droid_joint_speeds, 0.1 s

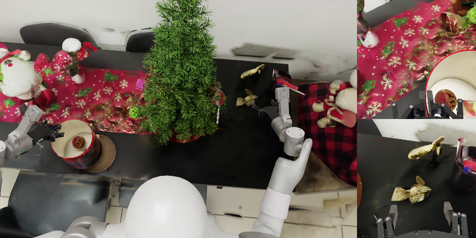R joints 14 18 14 -95 -10 53 44, 572 -318 160, 79 23 -57, 28 -96 0, 71. L joints 62 70 -53 -96 -53 20 -46, 381 470 193, 66 -39 -65, -51 -86 1, 4. Camera 20 -4 1299, 37 2 -93, 10 -100 2

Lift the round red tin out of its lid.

[0.00, 0.00, 0.00, 0.00, 0.00, 0.00, 0.00, 0.00, -0.01, 0.02, -0.01, 0.17, 0.00, -0.01, -0.10, 1.00]
